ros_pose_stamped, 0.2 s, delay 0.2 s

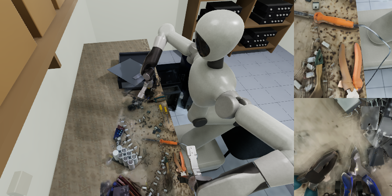R 310 -259 14, 0 0 -100, 78 -63 0, 23. L 236 411 118, -1 -43 -90, -100 3 -1, 48. Camera 468 596 990, -11 -65 -75, -99 16 0
right_pose: {position: {x: 0.3104, y: -0.2588, z: 0.0136}, orientation: {x: -0.902, y: -0.432, z: 0.000, w: 0.000}}
right_gripper: {position: 0.0231}
left_pose: {position: {x: 0.2356, y: 0.4112, z: 0.1184}, orientation: {x: 0.678, y: -0.701, z: 0.158, w: 0.157}}
left_gripper: {position: 0.0482}

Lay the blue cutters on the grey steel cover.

right_pose: {position: {x: 0.3104, y: -0.2591, z: 0.0170}, orientation: {x: -0.902, y: -0.432, z: -0.001, w: 0.000}}
right_gripper: {position: 0.0000}
left_pose: {position: {x: 0.2354, y: 0.4111, z: 0.1182}, orientation: {x: 0.678, y: -0.701, z: 0.158, w: 0.157}}
left_gripper: {position: 0.0488}
